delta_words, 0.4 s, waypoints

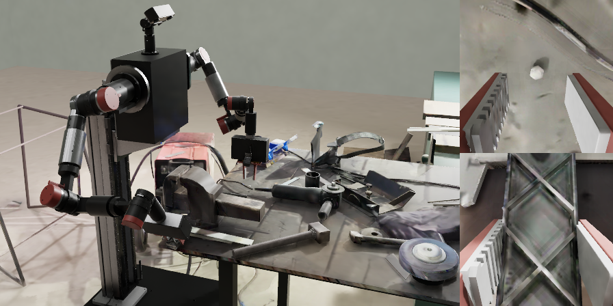R -170 821 1463, 20 78 59, 94 1 -33, 36. L 77 800 1929, -1 100 -3, -95 0 31, 32. Camera 847, 0 34 94, 100 0 0

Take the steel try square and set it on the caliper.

R down 2 tipaway 0 close 36 L left 1 up 1 near 1 tipaway 0 close 1
